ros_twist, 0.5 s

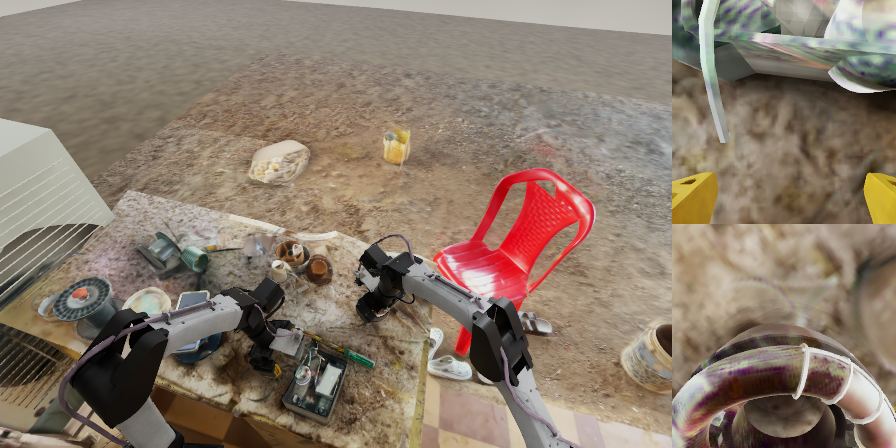R 393 -64 33, 14 12 -98, 66 -75 0, 84. L 235 189 35, -11 -40 -91, -97 25 1, 75. Camera -76 48 851, 70 2 -71, 5 -100 2

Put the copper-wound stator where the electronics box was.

right_twist: {linear: {x: 0.000, y: 0.001, z: -0.027}, angular: {x: 0.01, y: 0.00, z: 0.00}}
right_gripper: {position: 0.044}
left_twist: {linear: {x: 0.000, y: 0.000, z: 0.000}, angular: {x: 0.00, y: 0.00, z: 0.00}}
left_gripper: {position: 0.075}
